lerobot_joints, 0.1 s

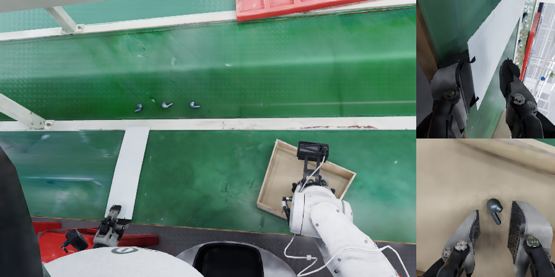R joints -100 -40 76 -128 -52 43 63, 327 -287 35, 47 -5 -88, -10 -99 0, 29. L joints 88 -28 -9 -116 -29 -32 68, 226 260 26, 91 0 -41, 41 0 91, 24. Camera 140 -201 856, 35 23 -91, 8 -97 -21
{"right_j1.pos": -100.1, "right_j2.pos": -39.9, "right_j3.pos": 76.5, "right_j4.pos": -127.9, "right_j5.pos": -52.4, "right_j6.pos": 43.0, "right_j7.pos": 62.9, "right_grip.pos": 24, "left_j1.pos": 88.5, "left_j2.pos": -27.5, "left_j3.pos": -9.2, "left_j4.pos": -115.9, "left_j5.pos": -29.1, "left_j6.pos": -32.5, "left_j7.pos": 67.5, "left_grip.pos": 20}

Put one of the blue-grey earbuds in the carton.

{"right_j1.pos": -100.1, "right_j2.pos": -40.0, "right_j3.pos": 76.5, "right_j4.pos": -127.9, "right_j5.pos": -52.5, "right_j6.pos": 42.9, "right_j7.pos": 63.0, "right_grip.pos": 24, "left_j1.pos": 89.7, "left_j2.pos": -27.5, "left_j3.pos": -8.7, "left_j4.pos": -115.8, "left_j5.pos": -27.1, "left_j6.pos": -33.2, "left_j7.pos": 68.8, "left_grip.pos": 20}
